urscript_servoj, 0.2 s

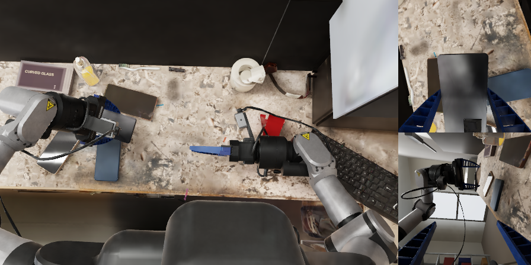R joints -18 -31 34 -72 45 -67 55, 279 23 163, 3 100 -1, 11 -2 -99, 102. L joints -26 69 -31 -93 -87 -66 3, 351 262 116, 4 -46 -89, -95 25 -17, 73. Camera 133 9 1164, 19 1 -98, 3 -100 0
servoj([-0.3210, -0.5463, 0.6004, -1.2546, 0.7893, -1.1633, 0.9624]) # right
rq_move(2) # right
servoj([-0.4577, 1.2006, -0.5451, -1.6273, -1.5102, -1.1531, 0.0527]) # left
rq_move(72) # left

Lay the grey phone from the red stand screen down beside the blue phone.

rq_move(1) # right
servoj([-0.5789, 1.1224, -0.7452, -1.6872, -1.6512, -1.1984, 0.1990]) # left
rq_move(123) # left
